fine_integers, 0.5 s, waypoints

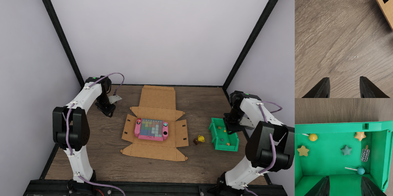R 284 -402 111, -3 -15 -99, -99 10 2, 31. L 364 269 127, 4 -5 -100, -64 -77 1, 30. Camera -130 48 804, 68 0 -73, 2 -100 1
28374,-40191,11083,20219,-22312,1411,3111,36383,26947,12680,29250,-10557,808,2977

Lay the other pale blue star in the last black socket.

27875,-40048,8502,20235,-22525,1067,3216,36381,26946,12678,29245,-10555,789,3030
